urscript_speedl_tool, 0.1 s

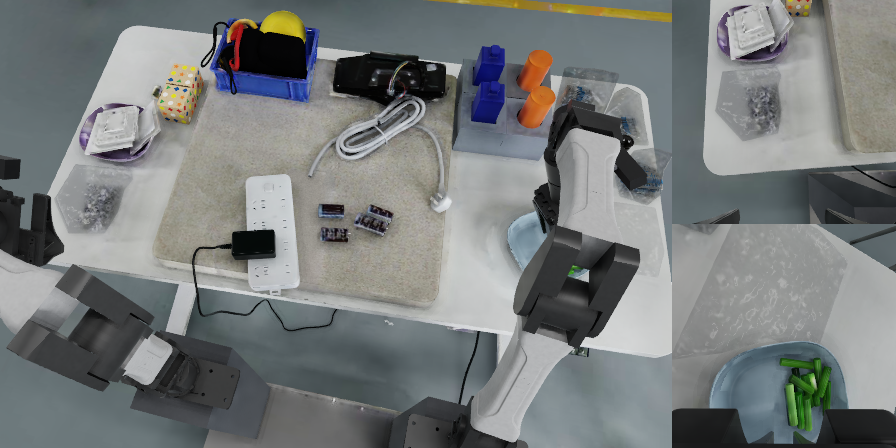R 379 815 361, 42 89 -18, 19 -28 -94, 17. L -456 700 290, 14 83 55, 97 -1 -23, 73. Camera 873, 0 91 42, 100 0 0

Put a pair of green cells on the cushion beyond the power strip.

speedl(in_tool([0.002, 0.007, 0.017, 0.00, 0.00, 0.00]), a=5) # right
rq_move(198) # right
speedl(in_tool([0.000, 0.000, 0.000, 0.00, 0.00, 0.00]), a=5) # left
rq_move(2) # left
